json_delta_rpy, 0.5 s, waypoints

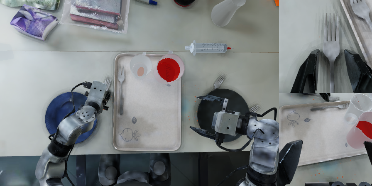R 261 -207 194, 27 74 -61, 96 -27 10, 82. L 356 84 11, 57 -27 -78, -43 -90 0, 32. Camera 301 -15 722, 5 -5 -100, -6 -100 5

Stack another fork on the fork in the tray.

{"right": {"position": {"x": 0.0, "y": 0.1, "z": 0.1}}, "left": {"position": {"x": -18.8, "y": 6.9, "z": 1.0}, "rotation": {"roll": -0.4, "pitch": 0.1, "yaw": 0.2}, "grip": 0.36}}
